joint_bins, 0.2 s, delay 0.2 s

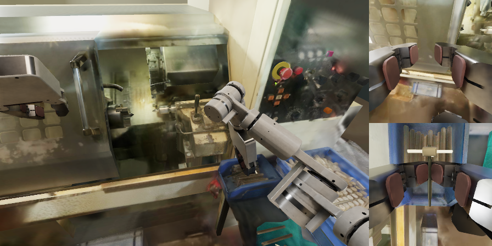R joints 162 -104 38 52 32 -120 -57, 587 -291 132, 6 -30 -95, -98 -18 -1, 14. L joints -42 60 148 103 -92 -138 94, 506 409 506, 63 30 -72, 35 -93 -8, 44. Torso joints 324. Base. Camera 58 1 806, 80 0 -60, 0 -100 0

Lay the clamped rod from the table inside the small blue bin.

125 130 127 128 127 131 128 34 128 128 128 128 128 128 128 108 128 128 128 128
